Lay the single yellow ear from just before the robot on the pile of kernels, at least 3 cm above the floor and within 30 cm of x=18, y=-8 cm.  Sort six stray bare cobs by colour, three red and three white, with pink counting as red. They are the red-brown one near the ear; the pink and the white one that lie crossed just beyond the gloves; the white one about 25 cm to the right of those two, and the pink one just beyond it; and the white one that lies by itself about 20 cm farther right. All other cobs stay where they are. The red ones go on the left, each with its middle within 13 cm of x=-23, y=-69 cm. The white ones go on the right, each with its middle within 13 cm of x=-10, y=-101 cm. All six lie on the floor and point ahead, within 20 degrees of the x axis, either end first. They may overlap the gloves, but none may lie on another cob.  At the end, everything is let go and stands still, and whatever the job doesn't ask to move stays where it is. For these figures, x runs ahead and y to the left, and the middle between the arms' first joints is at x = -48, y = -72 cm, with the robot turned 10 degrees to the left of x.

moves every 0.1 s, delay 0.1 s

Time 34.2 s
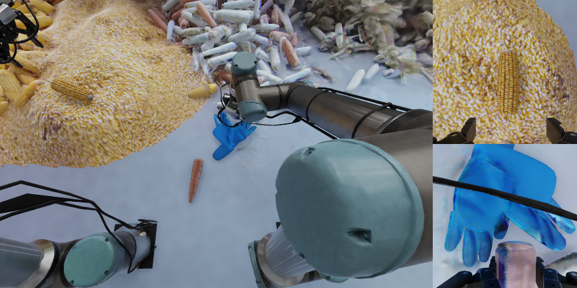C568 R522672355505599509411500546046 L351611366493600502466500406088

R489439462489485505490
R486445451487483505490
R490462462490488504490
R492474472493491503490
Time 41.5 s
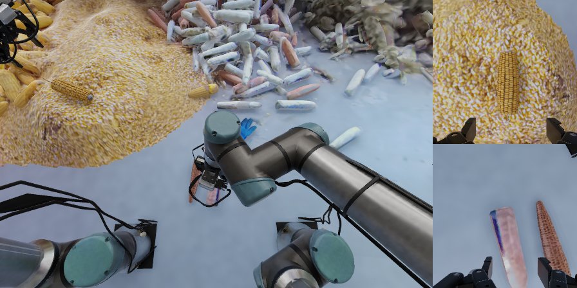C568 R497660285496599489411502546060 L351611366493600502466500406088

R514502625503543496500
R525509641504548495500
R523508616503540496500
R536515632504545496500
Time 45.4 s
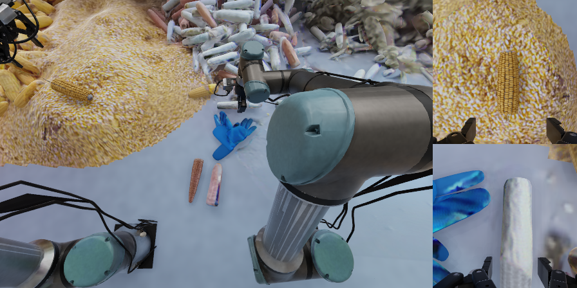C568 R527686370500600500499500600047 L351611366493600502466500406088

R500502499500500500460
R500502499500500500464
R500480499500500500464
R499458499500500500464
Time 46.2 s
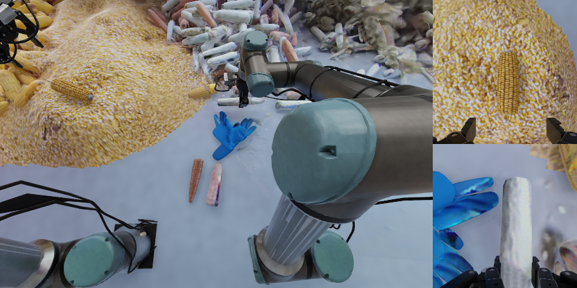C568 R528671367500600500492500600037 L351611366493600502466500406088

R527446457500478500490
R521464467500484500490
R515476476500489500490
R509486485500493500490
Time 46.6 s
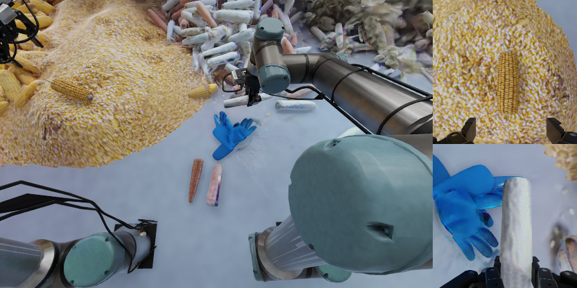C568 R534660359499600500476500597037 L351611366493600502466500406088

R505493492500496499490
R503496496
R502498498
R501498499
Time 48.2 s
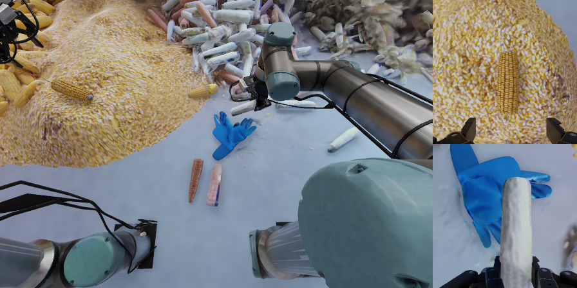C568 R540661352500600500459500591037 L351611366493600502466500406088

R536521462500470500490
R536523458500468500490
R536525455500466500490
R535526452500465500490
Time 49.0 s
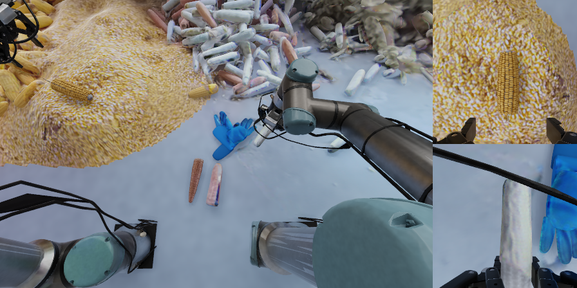C568 R556672331500600500417500556037 L351611366493600502466500406088

R522524452500468500490
R519523455500471500490
R516520460500474500490
R513518465500477500490
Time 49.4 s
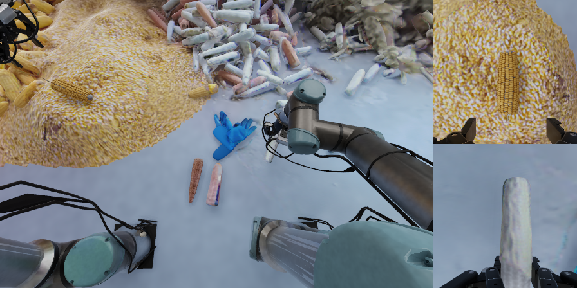C568 R561678319500600500406500533037 L351611366493600502466500406088

R510514472500482500490
R507510480500487500490
R504507487500492500490
R502504492500495500490
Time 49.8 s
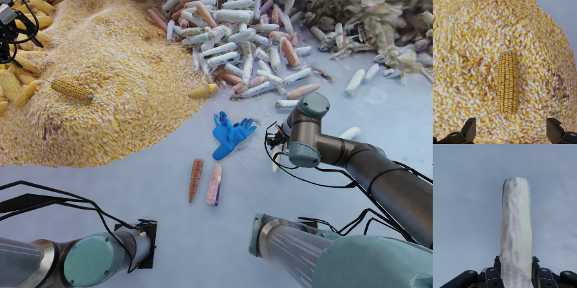C568 R563681313500600499402500519037 L351611366493600502466500406088

R501502496
R501501498
hold
hold
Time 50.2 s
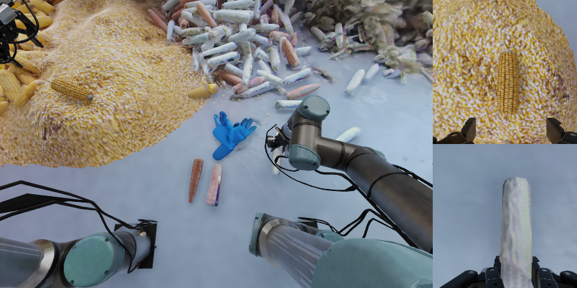C568 R563681312500600499401500517037 L351611366493600502466500406088

hold
R501506500
R501512500
R501513500
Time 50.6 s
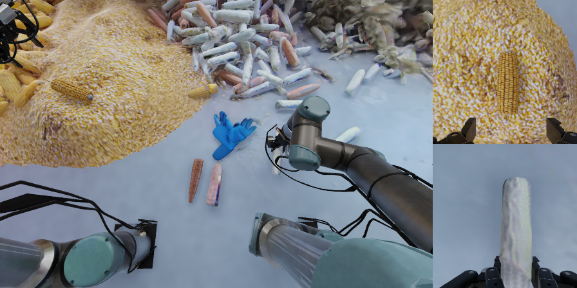C568 R563682312500600500401500517037 L351611366493600502466500406088

R501513499
R500511499
R500509499500500501520
R500507500500500501520
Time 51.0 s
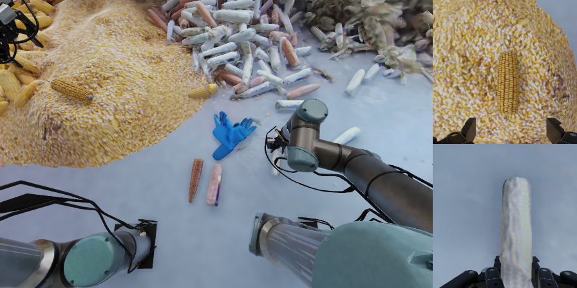C568 R564685312500600500401500517037 L351611366493600502466500406088

R500505500500500501520
R499503500500500500520
R499480500500500500515
R499458500
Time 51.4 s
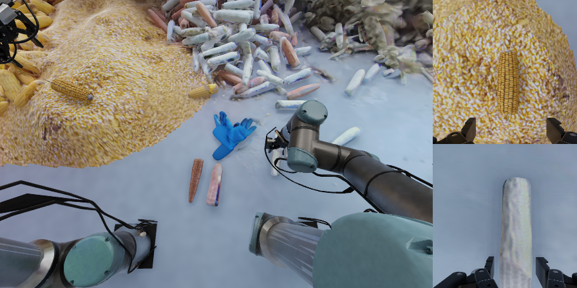C568 R564686312500600500401500517057 L351611366493600502466500406088

R507439514500508500513
R515428528500516500513
R515442527500515500513
R512459521500512500513
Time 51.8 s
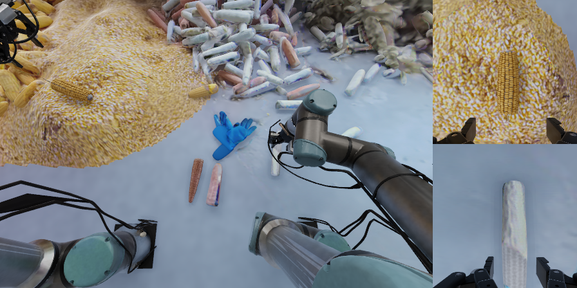C568 R566672316500600500403500523067 L351611366493600502466500406088

R507475513500507500500
R504487506500504500500
R502493503
R501496502
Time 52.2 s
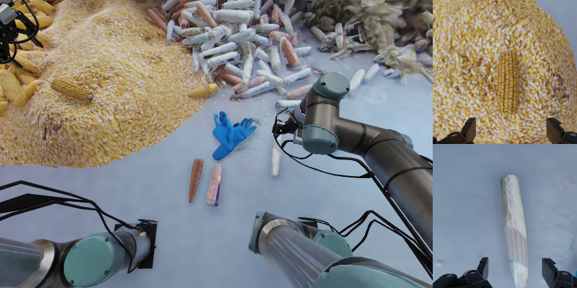C568 R567666319500600500404500529070 L351611366493600502466500406088

R500498501
hold
hold
hold
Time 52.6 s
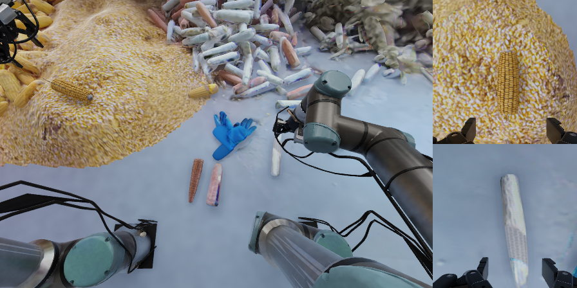C568 R568666319500600500405500530070 L351611366493600502466500406088

hold
R502500505500501500500
R508496519500506500500
R518492542500513500500
R531488568500522500500
R544488592500530500500
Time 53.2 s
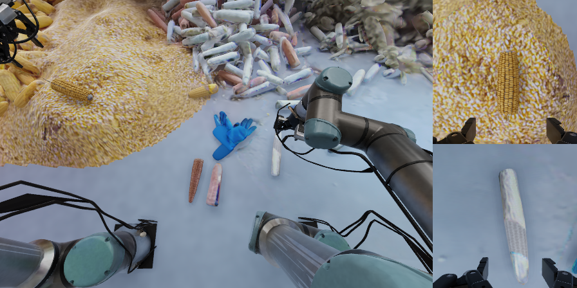C568 R570664325500600500407500536070 L351611366493600502466500406088

R555492612500536500500
R546495592500530500500
R553502600500533500500
R558510605500535500500
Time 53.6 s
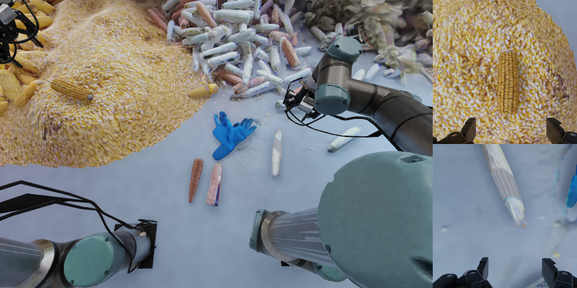C568 R582662349500600500420500559070 L351611366493600502466500406088

R565518612500539500500
R553517589500531500500
R553523585500531500500
R550526577499529500500
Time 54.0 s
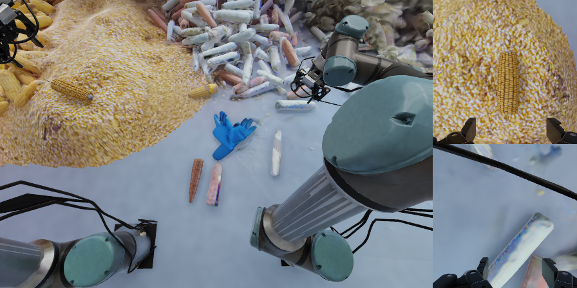C568 R596665373500600500440500580070 L351611366493600502466500406088

R547527569499527500500
R539524555499522500500
R527518537500515500500
R516512521500509500500
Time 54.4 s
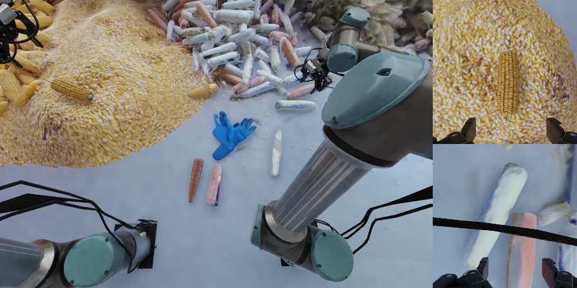C568 R606671388500600500458500591070 L351611366493600502466500406088

R509507511500505500500
R505504505
R503502502
R502502501
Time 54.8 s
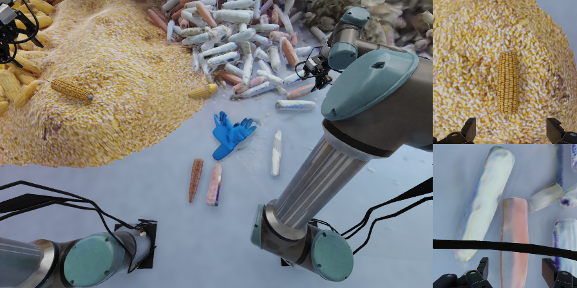C568 R608672391500600500461500592070 L351611366493600502466500406088

hold
hold
hold
hold
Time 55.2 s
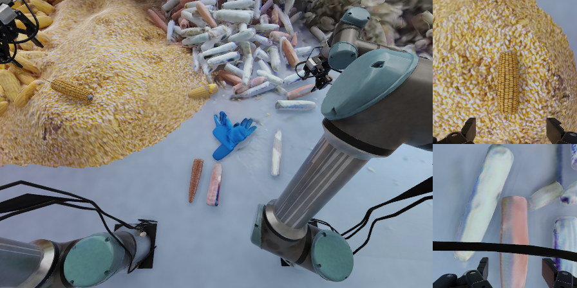C568 R608673391500600500462500592070 L351611366493600502466500406088

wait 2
R499505499
R498511499
R497517498
R496522498500499500500
R497518499
R497519499
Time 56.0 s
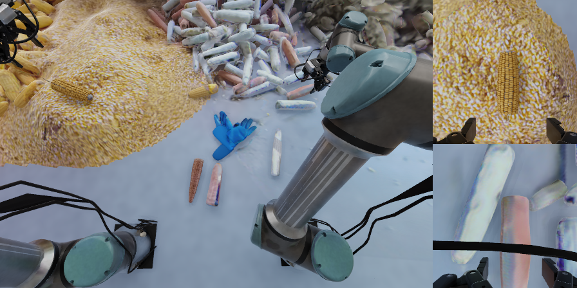C568 R608676391500600500462500592070 L351611366493600502466500406088

R498520500
R499522500
R499524500
R499519500
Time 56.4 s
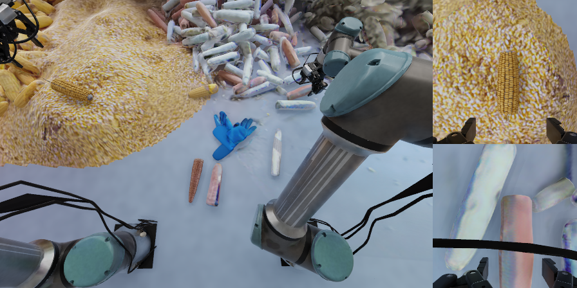C568 R608681390500600500461500592070 L351611366493600502466500406088

R499515500
R499511500
R499508500500500500460
R499506500500500500460
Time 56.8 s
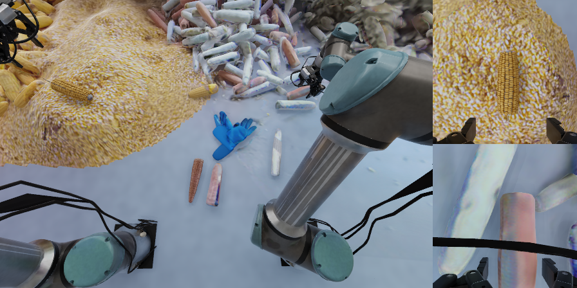C568 R608684390500600500461500592070 L351611366493600502466500406088

R499504500500500500460
R499503500
R499502500500499500460
R499502500500499500460
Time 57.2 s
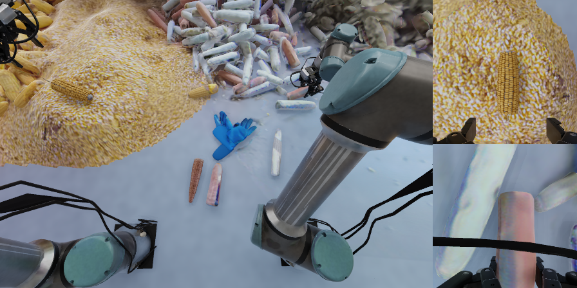C568 R608685391500600500461500592045 L351611366493600502466500406088

R499480500500500500460
R499459500500500500460
R492437490500492500490
R486420482500484500490
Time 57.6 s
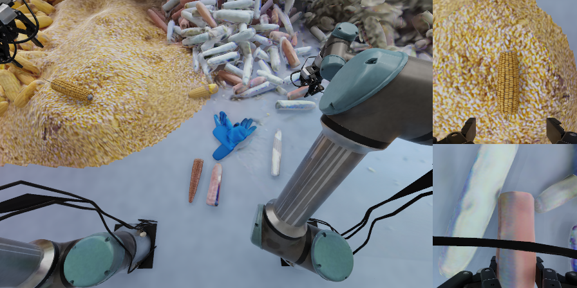C568 R607680390500600499461500592045 L351611366493600502466500406088

R475420466500477500490
R477439470500480500490
R470445459500478500490
R477463469500484500490
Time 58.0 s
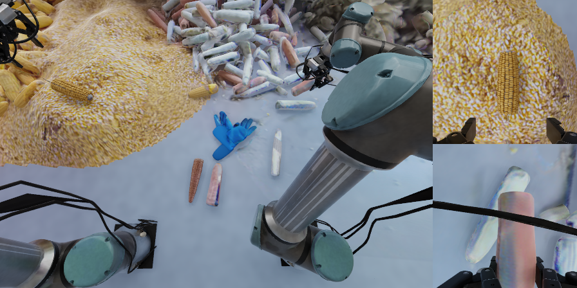C568 R602663384500600499446500584045 L351611366493600502466500406088

R483475477500488500490
R489485486500493500490
R494492492500496500490
R497496496
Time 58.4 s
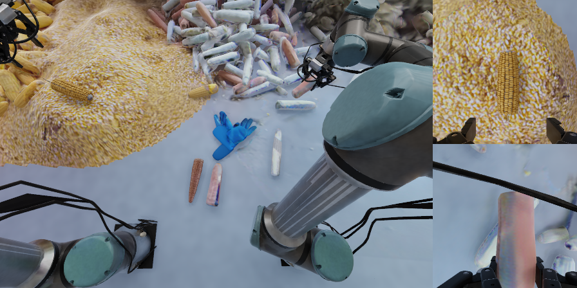C568 R598658378500600499438500579045 L351611366493600502466500406088

R498497498
R499498499
hold
hold
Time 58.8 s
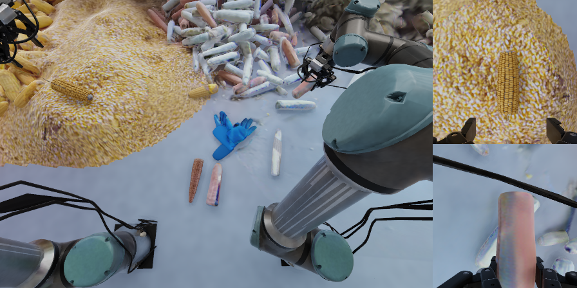C568 R598657378500600499437500578045 L351611366493600502466500406088

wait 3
R494501498
R477501490500497500490
R450502477500493500490
R420503459501487500490
R392506438501482500490
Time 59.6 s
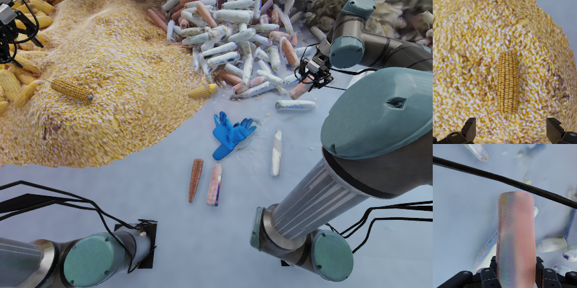C568 R591657375500600499435500576045 L351611366493600502466500406088

R409505445501485500490
R396509427500482500490
R388514406500479500490
R409512420500482500490
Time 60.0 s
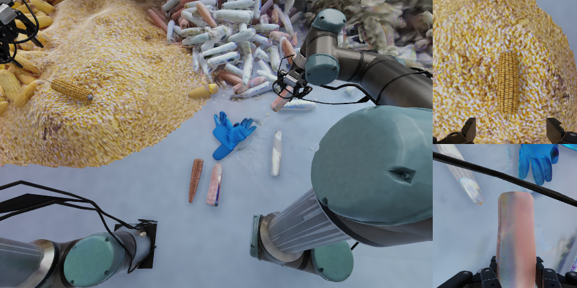C568 R566659360500600500425500566045 L351611366493600502466500406088

R402518398500479500490
R430514422500484500490
R424521399500481500490
R423527378500478500490
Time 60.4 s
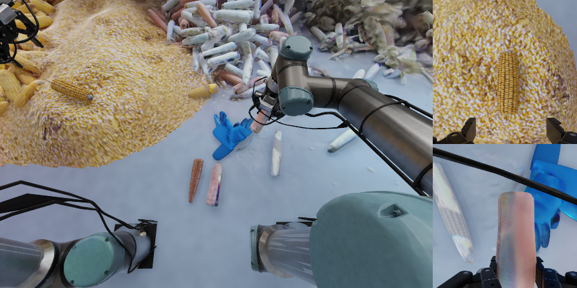C568 R544662338500600500415500553045 L351611366493600502466500406088

R439524398500482500490
R442530382501479500490
R450534375501479500490
R464528400501483500490
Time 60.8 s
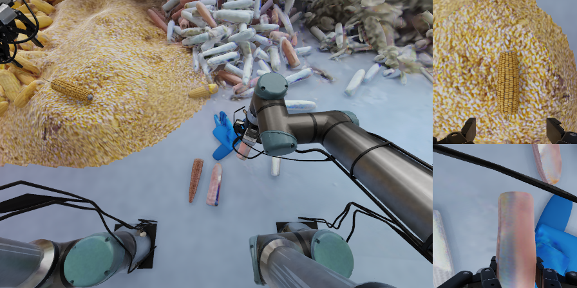C568 R528669311500600500408500538045 L351611366493600502466500406088

R470531395500482500490
R479531401500483500490
R485530408500485500490
R490525426500487500490
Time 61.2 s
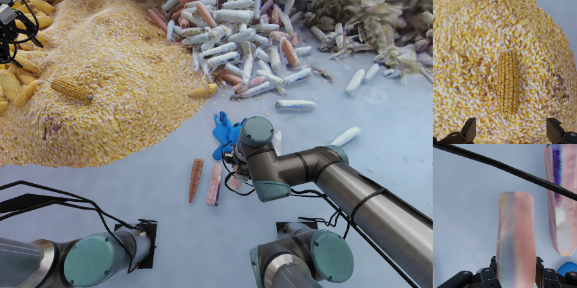C568 R520676286500600500403500524045 L351611366493600502466500406088

R495518450500491500490
R498511470500495500490
R499506485
R500503493
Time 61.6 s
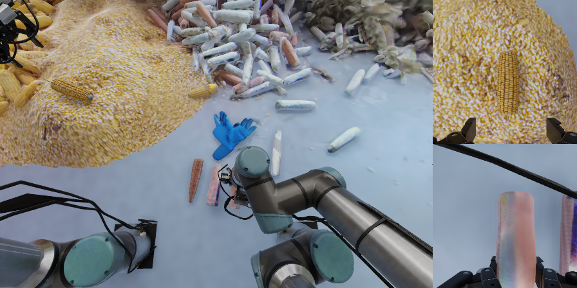C568 R519680274500600500402500517045 L351611366493600502466500406088

R500501497
hold
hold
hold
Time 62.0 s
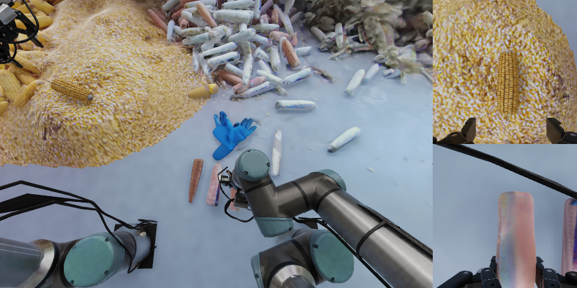C568 R519680274500600500401500517045 L351611366493600502466500406088

hold
R500506500
R500512500
R500513500
R500513500
R500511500
R500508500500500500520
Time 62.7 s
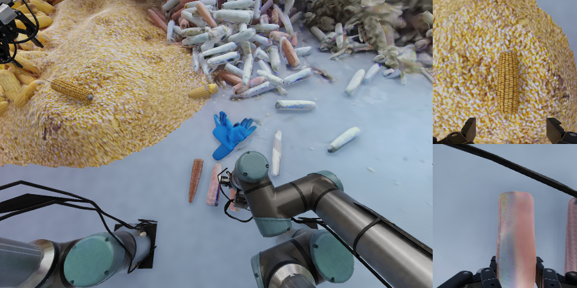C568 R519683274500600500401500517045 L351611366493600502466500406088

R500506500500500500520
R500504500500500500520
R500502500500500500520
R500480500500500500516
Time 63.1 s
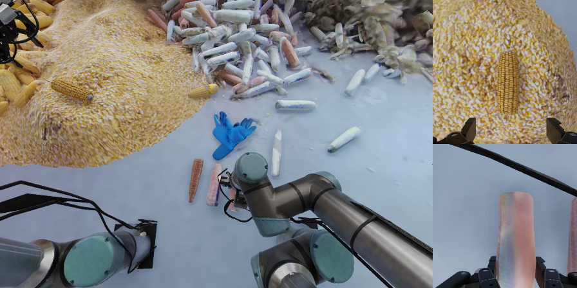C568 R519685274500600500401500517064 L351611366493600502466500406088

R500458500
R509440512500508500500
R519428525500515500500
R519442524500515500500
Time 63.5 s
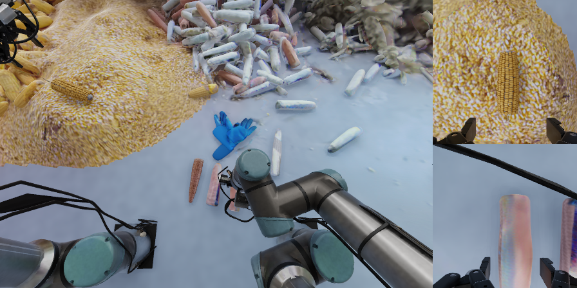C568 R520675275500600500402500520065 L351611366493600502466500406088

R516459519500512500500
R510476511500507500500
R505487506500504500500
R503493503
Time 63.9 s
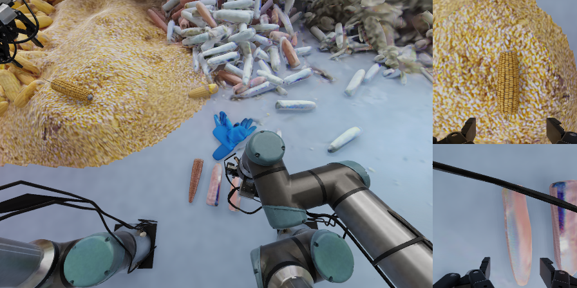C568 R523666279500600500404500529065 L351611366493600502466500406088

R501496502
R501498501
hold
hold
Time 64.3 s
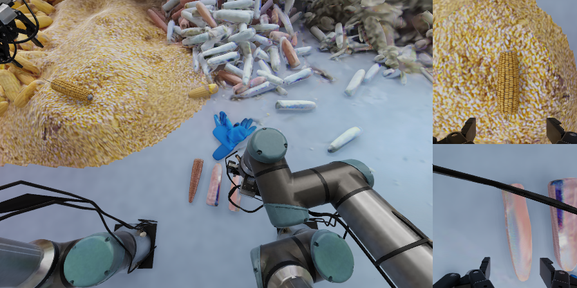C568 R524665280500600500405500530065 L351611366493600502466500406088

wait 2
R500499506500502500500
R504495526500509500500
R512489556500519500500
R525484591500531500500
R543483625500542500500
